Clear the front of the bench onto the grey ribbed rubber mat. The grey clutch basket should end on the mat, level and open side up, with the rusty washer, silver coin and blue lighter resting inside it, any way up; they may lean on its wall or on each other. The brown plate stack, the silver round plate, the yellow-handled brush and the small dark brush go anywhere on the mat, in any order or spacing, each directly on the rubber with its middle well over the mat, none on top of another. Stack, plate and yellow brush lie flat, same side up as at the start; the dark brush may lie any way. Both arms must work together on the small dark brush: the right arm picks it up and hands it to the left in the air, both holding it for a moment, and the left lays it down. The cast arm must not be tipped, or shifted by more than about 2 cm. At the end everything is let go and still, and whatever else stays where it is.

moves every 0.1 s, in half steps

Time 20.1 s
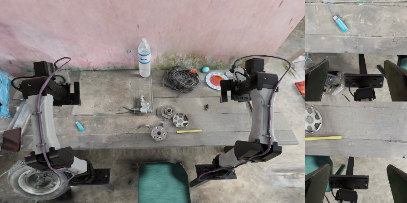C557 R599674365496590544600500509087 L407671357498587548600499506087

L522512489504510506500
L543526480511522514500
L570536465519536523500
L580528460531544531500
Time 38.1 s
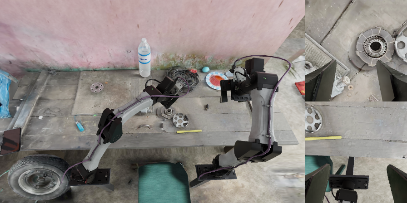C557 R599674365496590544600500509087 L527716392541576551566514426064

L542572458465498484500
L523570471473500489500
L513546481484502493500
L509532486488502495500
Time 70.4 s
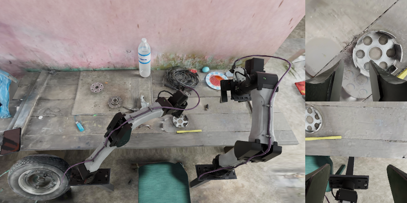C557 R599674365496590544600500509087 L542727380542576550576500435038

L488560509498496502494
L490572510
L500560510
L506548510502496498500
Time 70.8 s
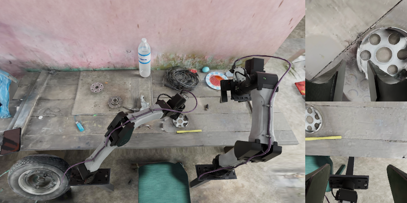C557 R599674365496590544600500509087 L540737380540578549577501436034

L510536508
L510532506
L508524502
L504518500
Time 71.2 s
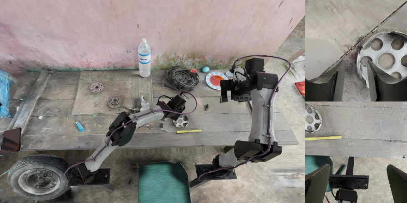C557 R599674365496590544600500509087 L541740382540577550577502436034

L504512498
L504512496
L502510496
L502512496
L502512496
L502510496
L502510496
L502510496
L502510496
L502510496
L502510496
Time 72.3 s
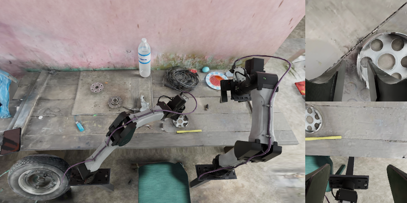C557 R599674365496590544600500509087 L541740382540577550577502436034

L502510496
L502510496
L502506498
L502504498
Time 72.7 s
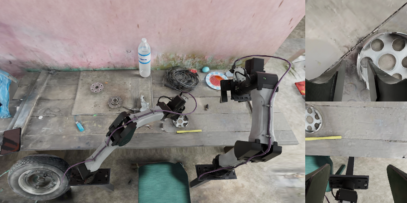C557 R599674365496590544600500509087 L541741382540577550577501437034

L502504498
L502504498
L502504498
L502504498
L502504498
L500504498
L502504498
L502504498
L502504498500500498466
L502504498500500500466
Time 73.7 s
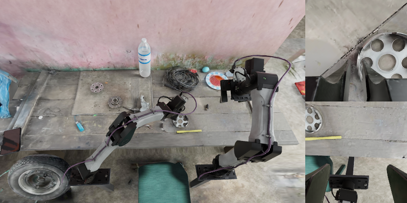C557 R599674365496590544600500509087 L541741382540577550578501437011

L502504498500500500483
L500502496
hold
hold
L500502496
L502502496
L500502496
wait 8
L496474496
L494444494
L482400493500494500497
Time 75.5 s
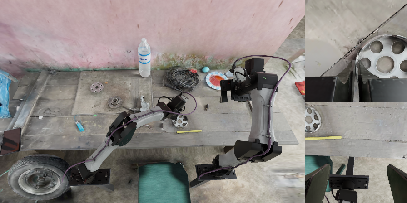C557 R599674365496590544600500509087 L541741382539577550578502437005

L469358489498488500497
L430328497502482498497
L400300508506476492497
L365310520511474487497
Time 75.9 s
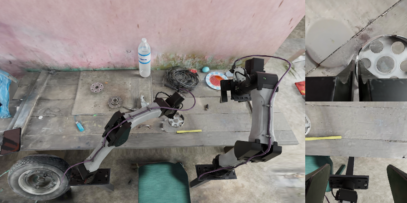C557 R599674365496590544600500509087 L531729379532581549581503442005

L337340533511470487497
L323394536510470492497
L332428538510472492497
L343440535512476489497
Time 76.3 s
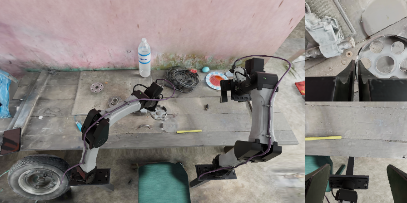C557 R599674365496590544600500509087 L500721383521583552590504457005

L354434539517478487497
L360422544521482485497
L362418546523484483497
L362422546521486483497
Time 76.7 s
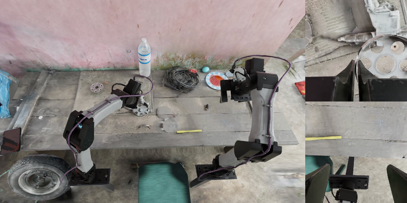C557 R599674365496590544600500509087 L472720387511582555596505473005

L360430544519488485497
L362434542519490487497
L362438538520490489497
L362438538520492489497
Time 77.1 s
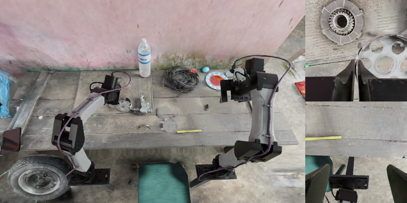C557 R599674365496590544600500509087 L444719392504582557599504488005

L362436540520492491497
L362436542522492491497
L362438542522492493497
L362446546522494495497
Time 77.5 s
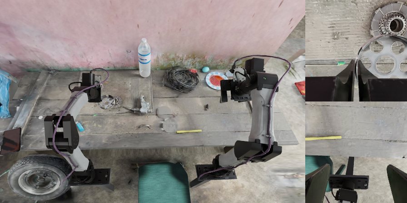C557 R599674365496590544600500509087 L420719394498582557600503500005

L360454552522494497497
L370482558522494497497
L381508559520494497497
L418532554518498497497
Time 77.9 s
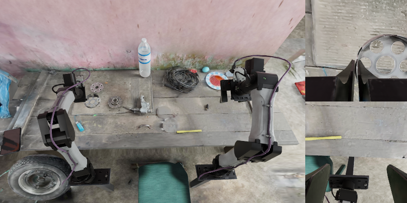C557 R599674365496590544600500509087 L394725397491582556599502514005

L448540552520500499497
L478530549522502501497
L496528542522504501497
L502516540520504499497
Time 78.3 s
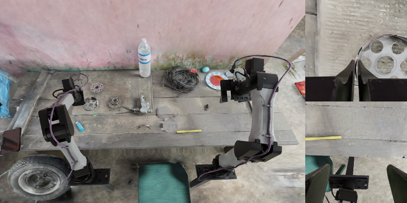C557 R599674365496590544600500509087 L389736398489582556599502517005

L500506540520506499497
L500496540520504499497
L502494538518506499497
L504494534516506499497
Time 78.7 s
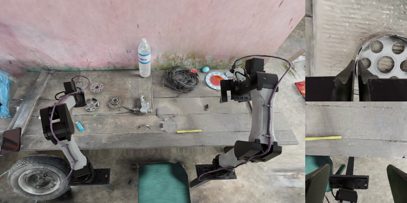C557 R599674365496590544600500509087 L389740399488580558599502517005

L503496532516506499497
L505500528514506497497
L505502526512506497497
L505500524510506498497
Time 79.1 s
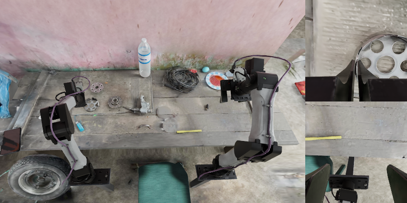C557 R599674365496590544600500509087 L388740400488579560599503517005

L505500526510506498497
L505500524510506498497
L505500526510506498497
L505500524510506498497
L505500524510506498497
L505500524510506498497
L505500524510506498497
L505500526510506498522
L505500524510506498522
L505500524510506498518
L507494518508506496500
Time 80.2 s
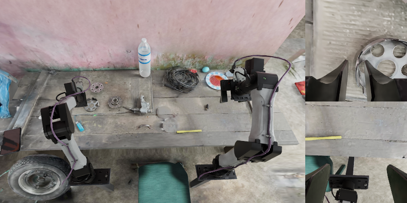C557 R599674365496590544600500509087 L388741401487578561599503517025

L509494516506506496500
L511494514506506496500
L511494514506506496500
L509466512506506496500
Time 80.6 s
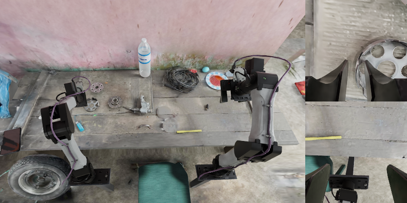C557 R599674365496590544600500509087 L388741401487578562599503517025

L509438512504506496500
L511392512504506496500
L513348513506506496500
L558338505510506498500
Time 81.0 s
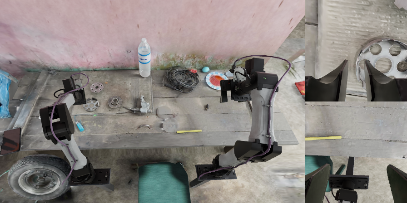C557 R599674365496590544600500509087 L388733402488579560599502517025

L610350489512508497500
L657396471508508498505
L670434462504504498505
L662466453502498498506
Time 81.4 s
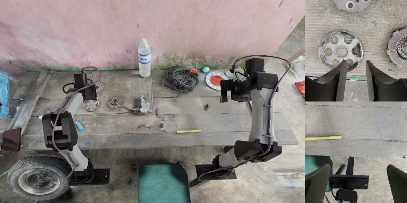C557 R599674365496590544600500509087 L413720400494576565600501508030

L648474455502492498500
L642468460506490500505
L643460466510490500500
L643460466510490500506
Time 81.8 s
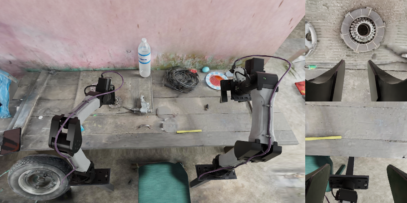C557 R599674365496590544600500509087 L441721394496577564600501505036

L641462464510488500500
L639462466510488500505
L639462474510486500500
L641468482510486500500
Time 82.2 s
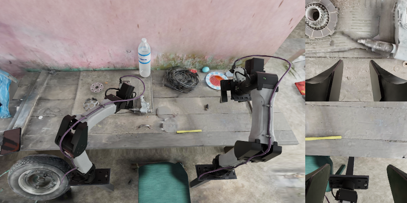C557 R599674365496590544600500509087 L467719387497575567600501503041

L641480480508486502500
L631498476506488502500
L623506476506488502500
L585528484506488502500
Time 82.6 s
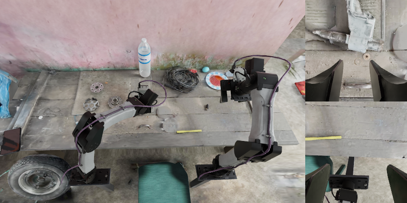C557 R599674365496590544600500509087 L492723382497574568600501503041

L554544494506488502500
L518548503506490502500
L505544514508490500500
L501524514508492500500
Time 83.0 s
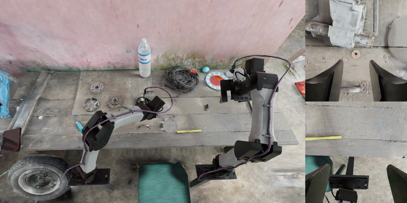C557 R599674365496590544600500509087 L496733380494574567600503505041

L503504514508494498500
L505490514508496498500
L501486512508496500500
L500486510506498500500
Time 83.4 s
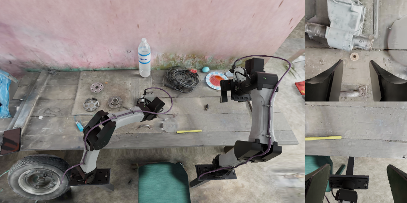C557 R599674365496590544600500509087 L497734381494573568600502506041

L498488510
L498488508
L498490506
L498490506
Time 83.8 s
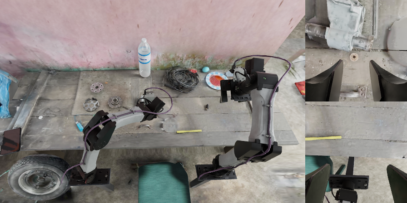C557 R599674365496590544600500509087 L497734381494573568600502506041

L498488506
L498488508
L498488508
L498488508
L498488506
L498488506
L498488506
L498488506
L498488506
L498488506
L498488506
L500488504
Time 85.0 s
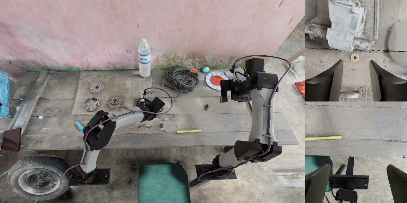C557 R599674365496590544600500509087 L497734381493572569600502507041

L502490504
L502490504
L502490504
L502490504
L502506500
L500524496
L498536494
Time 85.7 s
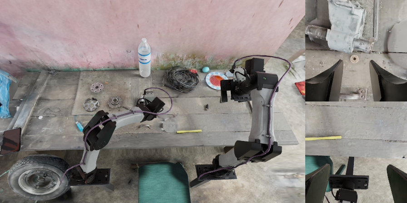C557 R599674365496590544600500509087 L497734381494572569600502507041

L496550490
L496548492
L500546496
L500544498
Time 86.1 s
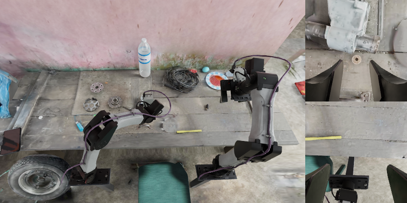C557 R599674365496590544600500509087 L496739381494571570600501507041

L500542498
L498534496
L498528494
L498524494
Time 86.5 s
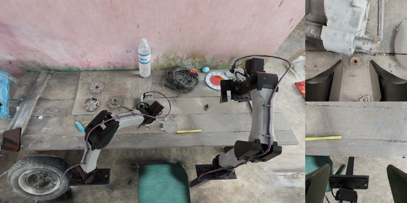C557 R599674365496590544600500509087 L496741381494571570600501507041

L496522494
L496522492
L496524492
L496524492
L494524492
L494524492
L496524492
L496524490
L496524490
L494524492
L494524492496498504500
L494524492496498504500
L494524492
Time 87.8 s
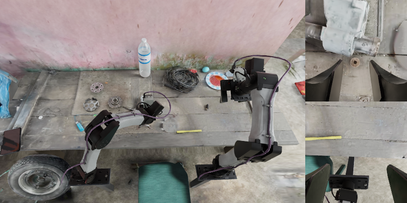C557 R599674365496590544600500509087 L496741381494571571600501508041

L494522492
L496520492
L496520492
L496520492
L496520492
L496520492
L496522492
L496520492
L496518492
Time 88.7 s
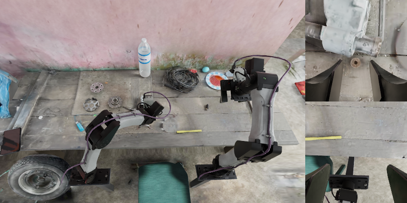C557 R599674365496590544600500509087 L496742381494571570600501508041

L496514494
L496516494
L496520494
L496522494
L496522494
L496518494
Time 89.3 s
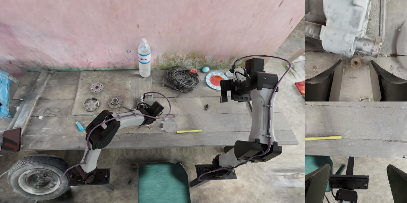C557 R599674365496590544600500509087 L496743381493571570600501508041

L496514494
L496514494
L496514492
L496514492
L496514492
L496514494
L496514494
L496514494
L496514494
L496514494
L496514494
L496514494
L494512494
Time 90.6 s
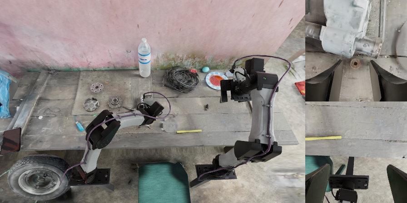C557 R599674365496590544600500509087 L496743382493570571600501509041

L494512492496502504460
L496512492496502504460
L494512490494502504477
L492512490494502504486
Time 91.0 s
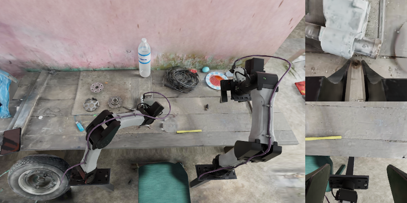C557 R599674365496590544600500509087 L496743382494570571600500509015

L492512490494502504486
L494512490494502504486
L494512490494502504490
L494512490494504504490
L494512490494502504490
L494512490494504504490
L493512488494504504490
L493512488494504504490
L495512488494504504490
L495512488492504504490
L495512488492504504490
L495482488492502504490
L495452488492502504490
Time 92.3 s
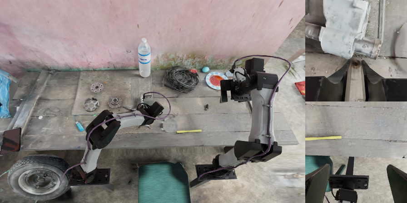C557 R599674365496590544600500509087 L496743382493570571600500510015

L474412495494496504490
L456374504496488502490
L413364522500480496490
L374360540506474492490
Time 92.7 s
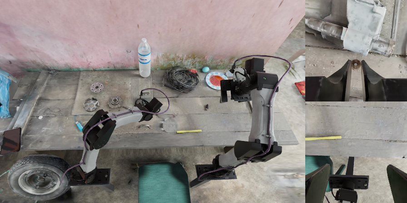C557 R599674365496590544600500509087 L488734383486573567599505515015

L340388545506470492490
L330424540504472496490
L333456530500478498490
L341466529498482498490
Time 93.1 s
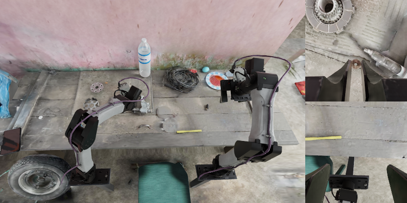C557 R599674365496590544600500509087 L458728390471572562593506536015

L350460537502486494490
L356450549510486492490
L358448552514486491490
L360450556514488491490
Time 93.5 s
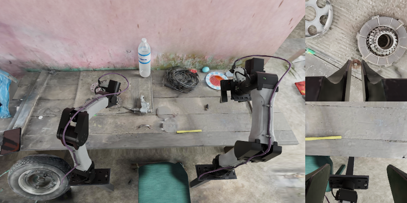C557 R599674365496590544600500509087 L429729395460574555586508551015

L364452556514488491490
L369456560514490493490
L399474561516492493490
L425496561514496495490
